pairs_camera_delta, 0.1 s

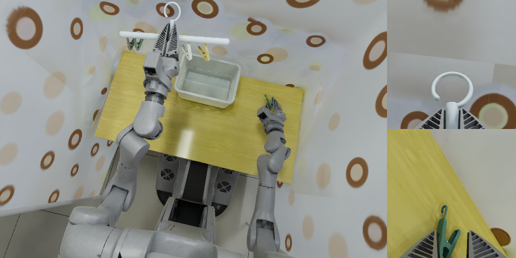R 394 -130 1109, 21 -62 76, 63 -51 -59, 32. L -72 -328 715, 18 -96 22, 98 15 -16, 14. Camera 1087, 0 -23 -97

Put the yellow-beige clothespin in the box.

R: position x=-2 y=+1 z=-14 rotation rx=+0.1 ry=-0.1 rz=+0.0 grip=+2 | L: rotation rx=-0.1 ry=+0.0 rz=+0.0 grip=-14
